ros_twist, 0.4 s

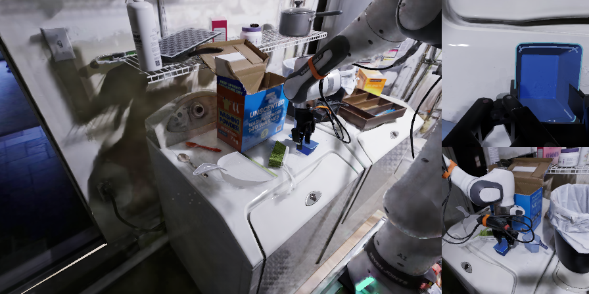R 432 -210 27, -22 -3 -97, -10 99 -1, 57. Camera 17 517 567, 65 -48 -59, -58 -81 1

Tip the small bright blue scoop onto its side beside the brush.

twist: {linear: {x: -0.020, y: -0.019, z: 0.111}, angular: {x: 0.26, y: -0.33, z: 0.34}}
gripper: {position: 0.017}
